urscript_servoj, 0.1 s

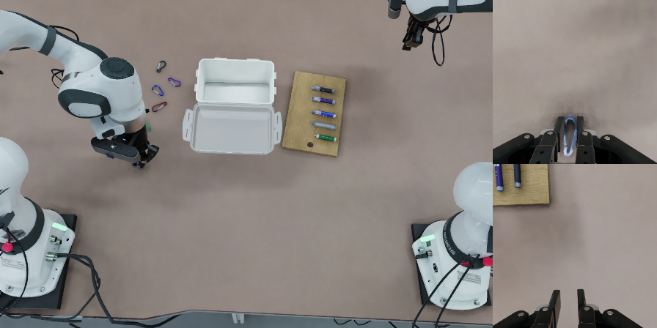R joints -27 14 37 -124 -10 133 -64, 546 -444 160, 0 -1 -100, 98 -17 0, 23. L joints 45 43 -72 -155 63 135 111, 222 300 14, -19 6 -98, 29 96 0, 18. Camera -271 -11 1123, 41 1 -91, 3 -100 1
servoj([-0.4660, 0.2384, 0.6380, -2.1633, -0.1758, 2.3298, -1.1192]) # right
rq_move(189) # right
servoj([0.7864, 0.7546, -1.2557, -2.7110, 1.1040, 2.3623, 1.9428]) # left
rq_move(203) # left

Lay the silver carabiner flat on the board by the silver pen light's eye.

rq_move(188) # right
servoj([0.7863, 0.7556, -1.2558, -2.7108, 1.1062, 2.3622, 1.9401]) # left
rq_move(255) # left
